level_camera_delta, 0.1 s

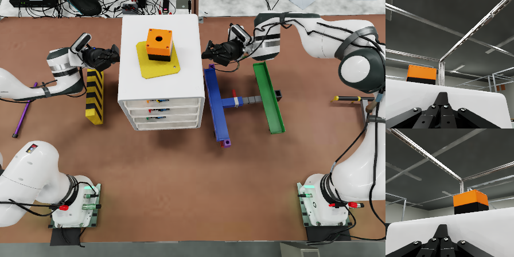R 40 685 544, -72 -48 -51, -58 0 82, 0. L -272 674 523, 74 -52 -42, -49 1 -87, 0. Camera 1039, 0 93 36, 100 1 0

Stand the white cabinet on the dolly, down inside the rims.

R484459492499500503500 L538470493499500499501
